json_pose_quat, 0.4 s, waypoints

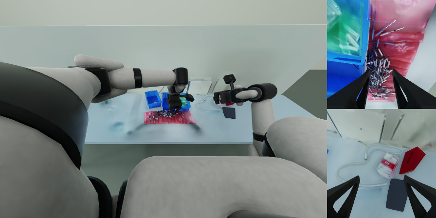R 511 -296 108, 74 -10 -66, 3 -98 18, 89. L 457 3 47, 1 -1 -100, -99 -14 0, 44. Base. Camera 66 60 460, 70 1 -72, 1 -100 0
{"right": {"position": [0.511, -0.296, 0.108], "rotation": [0.078, 0.911, 0.052, 0.402], "gripper": 0.089}, "left": {"position": [0.457, 0.003, 0.047], "rotation": [0.003, 0.755, -0.655, 0.007], "gripper": 0.044}, "base": [0.000, 0.000, 0.000]}

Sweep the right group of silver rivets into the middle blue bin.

{"right": {"rotation": [0.077, 0.911, 0.053, 0.401]}, "left": {"position": [0.455, 0.005, 0.038], "rotation": [0.002, 0.754, -0.656, 0.003], "gripper": 0.045}}
